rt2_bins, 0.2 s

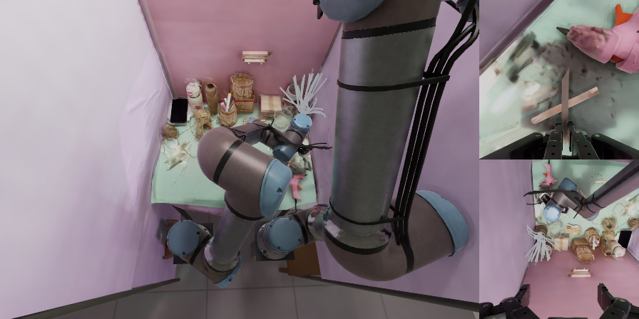R 384 -233 724, 48 0 -88, 1 100 1, 88. L 391 -269 14, 0 0 -100, -66 75 0, 9. Camera -91 3 999, 44 -4 -90, -3 -100 2

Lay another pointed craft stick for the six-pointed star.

0 128 128 128 128 128 128 0 128 128 133 128 128 128 231
